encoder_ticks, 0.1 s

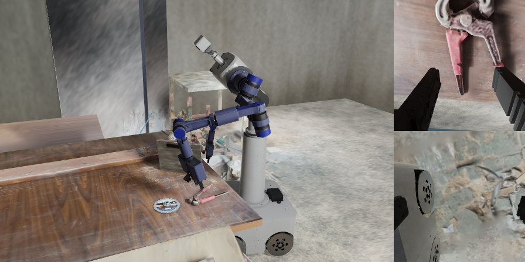R joints -94 78 100 -103 21 48 -8, 228 -421 -327, 15 1 -99, -3 -100 -1, 82. L joints -71 3 41 -92 -99 92 -28, 443 743 91, -31 -11 -95, 41 -91 -2, 37. Base. Camera 618 2144 867, -11 -93 -34, -99 12 0
982,2934,3187,876,2290,2589,1958,82,1242,2085,2510,999,925,3091,1729,37,0,0,2048

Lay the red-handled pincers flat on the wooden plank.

982,2934,3187,876,2290,2589,1958,82,1283,2046,2475,988,912,3096,1696,38,0,0,2049
